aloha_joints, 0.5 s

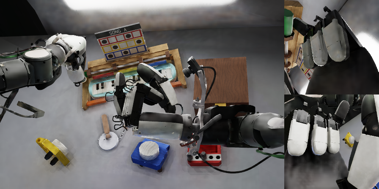R joints -48 -78 80 128 -86 35, 402 4 237, 73 67 -9, 65 -73 -22, 26, tips 39 100 69, 42 48 75, 22 76 5, 36 77 -8, 48 76 -26. L joints 28 -77 84 77 37 -29, 556 234 46, 13 -41 -90, 96 29 0, 15, tips 37 -87 63, 37 -44 65, 23 -70 6, 37 -68 -8, 51 -65 -21. Camera 6 -211 719, 56 29 -77, 20 -96 -22
[0.483, -1.339, 1.472, 1.344, 0.653, -0.500, 0.15, 0.037, -0.087, 0.063, 0.037, -0.044, 0.065, 0.023, -0.070, 0.006, 0.037, -0.068, -0.008, 0.051, -0.065, -0.021, -0.844, -1.359, 1.403, 2.227, -1.499, 0.618, 0.28, 0.039, 0.100, 0.069, 0.042, 0.048, 0.075, 0.022, 0.076, 0.005, 0.036, 0.077, -0.008, 0.048, 0.076, -0.026]

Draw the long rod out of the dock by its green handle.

[0.522, -1.266, 1.441, 1.380, 0.601, -0.551, 0.09, 0.037, -0.087, 0.063, 0.037, -0.043, 0.065, 0.023, -0.070, 0.006, 0.037, -0.068, -0.008, 0.051, -0.065, -0.021, -0.844, -1.359, 1.403, 2.227, -1.499, 0.618, 0.35, 0.039, 0.099, 0.068, 0.042, 0.049, 0.075, 0.022, 0.076, 0.005, 0.036, 0.077, -0.008, 0.048, 0.076, -0.026]
